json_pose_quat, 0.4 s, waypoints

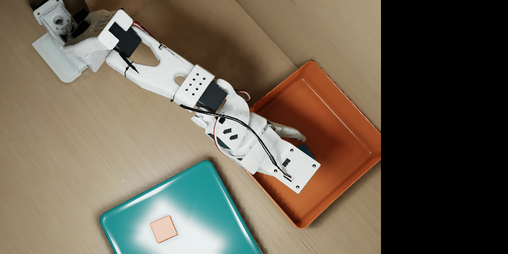R 355 111 90, 75 19 -64, 15 -98 -12, 54. Camera 354 -59 806, -17 14 -98, 64 76 0
{"arm": {"position": [0.355, 0.111, 0.090], "rotation": [0.088, -0.904, -0.043, -0.416], "gripper": 0.054}}

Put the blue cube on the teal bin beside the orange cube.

{"arm": {"position": [0.363, 0.142, 0.055], "rotation": [0.123, -0.910, -0.023, -0.396]}}
